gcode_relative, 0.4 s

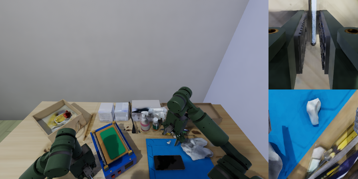R 495 -210 53, 0 0 -100, 82 57 0, 77. L 325 223 16, 0 0 -100, -75 66 0, 11. Base. Camera 108 -1 696, 81 0 -59, 0 -100 -1

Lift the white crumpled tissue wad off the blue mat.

T1 G91 G1 X2.2 Y-5.1 Z-26.7 A0.0 B-0.2 C0.3 S59.9
T2 G91 G1 X-1.3 Y-2.0 Z-0.1 A-0.2 B0.1 C0.1 S0.0
